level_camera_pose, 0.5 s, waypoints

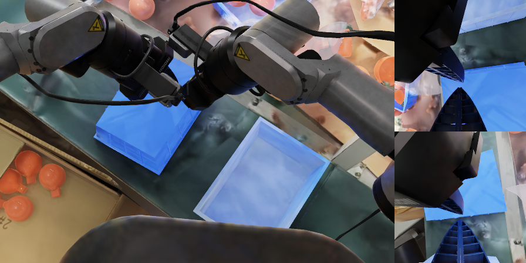R -19 771 314, -46 89 9, 62 25 74, 0. L -46 770 334, 51 86 -2, -58 33 -74, 0. Camera 932, 0 95 30, 100 0 0
R495693329454589509562525574000 L488692334551586498442533426000

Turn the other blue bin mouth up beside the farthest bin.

R496700317453588508558524578000 L460699336546588511446537425000
